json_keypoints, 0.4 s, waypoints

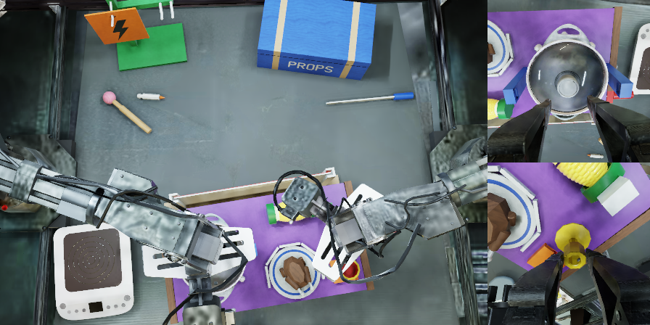R -135 -149 168, -4 -2 -100, 81 -58 -2, 23. L -157 74 234, -12 -2 -99, -14 99 0, 39. Camera -163 12 949, 21 1 -98, -2 -100 -1
{"right": {"points": [-130.4, -147.5, 287.6, -152.8, -137.0, 168.3, -118.0, -161.9, 167.2]}, "left": {"points": [-142.3, 76.4, 352.6, -160.7, 103.8, 233.5, -152.6, 45.1, 233.5]}}

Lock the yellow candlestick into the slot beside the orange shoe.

{"right": {"points": [-130.6, -147.0, 287.6, -158.1, -133.1, 168.3, -112.8, -165.4, 167.1]}, "left": {"points": [-142.3, 76.5, 352.6, -160.7, 104.1, 233.4, -152.6, 44.8, 233.5]}}
